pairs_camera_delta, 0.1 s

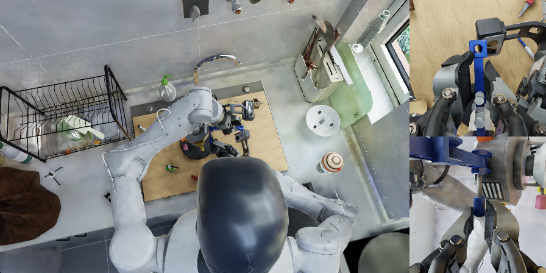R 33 24 1097, -76 -60 -25, -49 29 82, 12. L 114 -34 1105, 53 26 81, 1 95 -31, 10. Camera 1243, -1 -32 -95

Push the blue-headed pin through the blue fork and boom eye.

R: position x=+0 y=-5 z=+1 rotation rx=-0.2 ry=-0.1 rz=+0.2 grip=-12 | L: position x=+0 y=+0 z=+0 grip=-10
